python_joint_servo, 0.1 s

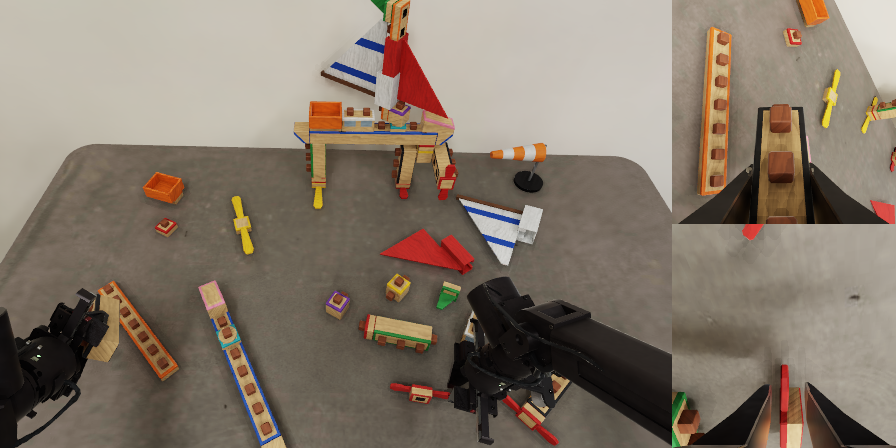R joints 20 88 51 -44 -13 119, 250 -172 38, 3 26 -96, -99 15 1, 20. L joints 12 44 38 -32 11 -51, 272 321 182, 78 -3 -62, 52 -53 68, 31. Camera 6 11 716, 65 0 -76, 2 -100 1
right.servo_j([0.347, 1.534, 0.891, -0.759, -0.229, 2.076])
right.gripper.move(0.020)
left.servo_j([0.206, 0.769, 0.669, -0.550, 0.198, -0.898])
left.gripper.move(0.031)

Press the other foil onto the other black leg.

right.servo_j([0.355, 1.555, 0.876, -0.713, -0.225, 2.086])
right.gripper.move(0.019)
left.gripper.move(0.000)
